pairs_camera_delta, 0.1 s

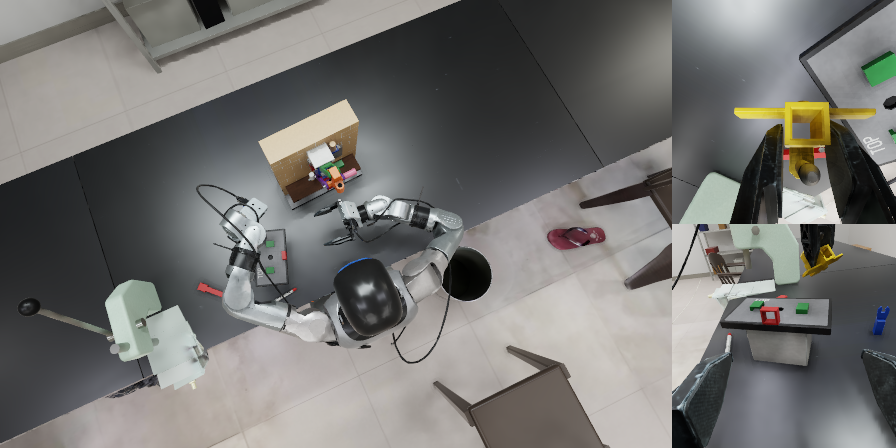R -38 14 1082, -94 35 4, -32 -90 29, 82. L -249 35 1061, -10 21 97, 85 53 -3, 22. Camera 1189, -1 -22 -98

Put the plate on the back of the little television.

R: position x=-4 y=+1 z=+0 rotation rx=-1.5 ry=+0.7 rz=-1.7 grip=+1 | L: position x=+19 y=+22 z=+0 rotation rx=-14.8 ry=-7.1 rz=+2.5 grip=-12
